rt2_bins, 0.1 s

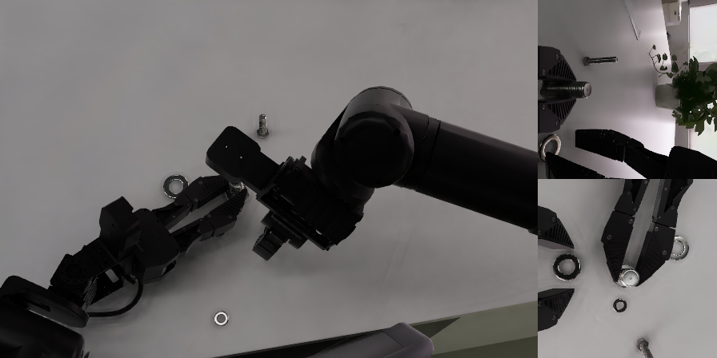R 436 -4 32, 14 13 -98, 70 -71 1, 48. L 495 50 35, 47 -83 -29, -87 -50 0, 19. Camera 158 59 1033, 33 -6 -94, -17 -98 0

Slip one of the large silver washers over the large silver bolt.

0 129 129 127 128 128 128 141 128 128 128 128 128 128 255
